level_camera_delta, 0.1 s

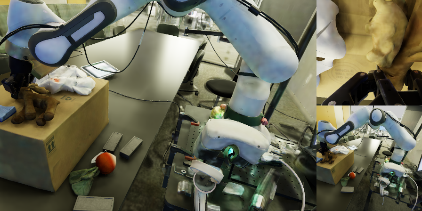R -457 394 603, -34 94 4, -11 0 -99, 32. Camera 678, 8 52 85, 99 -15 0

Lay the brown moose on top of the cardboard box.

R497502500499500500469
